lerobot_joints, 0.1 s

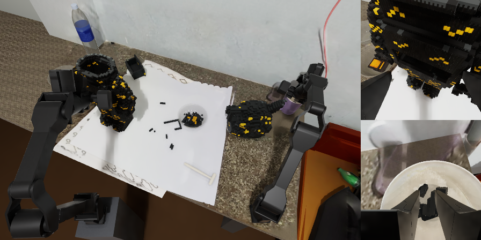R joints -28 142 128 -48 -2 5, 526 -580 74, 43 -18 -88, -52 -85 -8, 18. L joints 1 70 73 -43 0 1, 355 316 290, 77 1 -64, 1 -100 -1, 86. Camera -133 -1 861, 56 -1 -83, -1 -100 1
{"right_j1.pos": -27.8, "right_j2.pos": 142.2, "right_j3.pos": 128.1, "right_j4.pos": -48.2, "right_j5.pos": -2.2, "right_j6.pos": 5.4, "right_grip.pos": 21, "left_j1.pos": 0.9, "left_j2.pos": 69.8, "left_j3.pos": 73.3, "left_j4.pos": -43.0, "left_j5.pos": -0.2, "left_j6.pos": 1.0, "left_grip.pos": 100}

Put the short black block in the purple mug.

{"right_j1.pos": -27.8, "right_j2.pos": 142.1, "right_j3.pos": 128.2, "right_j4.pos": -48.3, "right_j5.pos": -2.2, "right_j6.pos": 5.4, "right_grip.pos": 21, "left_j1.pos": 0.9, "left_j2.pos": 69.8, "left_j3.pos": 73.3, "left_j4.pos": -43.0, "left_j5.pos": -0.2, "left_j6.pos": 1.0, "left_grip.pos": 100}
